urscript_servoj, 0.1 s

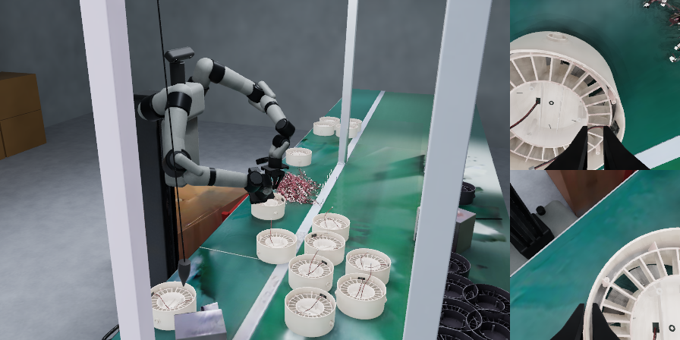R joints -21 39 -44 -99 -7 -14 -88, 312 -24 76, -53 48 -70, 69 72 -4, 5. L joints -57 33 -70 -93 -72 -66 -42, 373 69 111, -1 -1 -100, 58 82 -2, 10. Camera 892 -1665 845, -31 89 -34, 94 33 0
servoj([-0.3742, 0.6815, -0.7721, -1.7247, -0.1290, -0.2471, -1.5356]) # right
rq_move(240) # right
servoj([-1.0006, 0.5843, -1.2264, -1.6190, -1.2503, -1.1512, -0.7339]) # left
rq_move(226) # left

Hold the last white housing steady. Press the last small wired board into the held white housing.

servoj([-0.4327, 0.6466, -0.7943, -1.7705, -0.0852, -0.0092, -1.3721]) # right
rq_move(255) # right
servoj([-1.0413, 0.7469, -1.2344, -1.6456, -1.1340, -1.0806, -0.7591]) # left
rq_move(225) # left
